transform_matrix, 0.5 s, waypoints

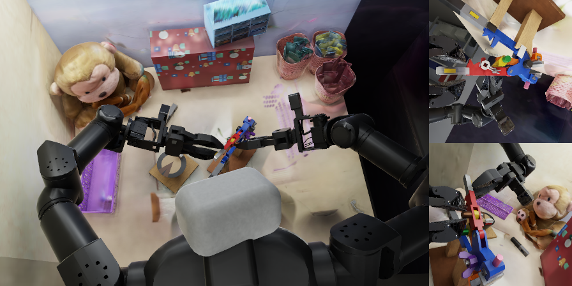R 392 -89 203, 10 91 -41, 45 -41 -79, 13. L 372 -19 231, -24 -94 -23, 33 -30 90, 29. Camera 6 15 1266, 35 -2 -93, -10 -99 -2
right matrix: 0.887 0.451 0.103 0.392 0.102 -0.409 0.907 -0.089 0.451 -0.794 -0.408 0.203; gripper: 0.013
left matrix: 0.915 0.326 -0.238 0.372 -0.137 -0.303 -0.943 -0.019 -0.380 0.895 -0.233 0.231; gripper: 0.029

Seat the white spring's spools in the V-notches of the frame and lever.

right gripper: 0.000
left matrix: 0.914 0.325 -0.243 0.369 -0.142 -0.304 -0.942 -0.023 -0.380 0.895 -0.232 0.229; gripper: 0.000
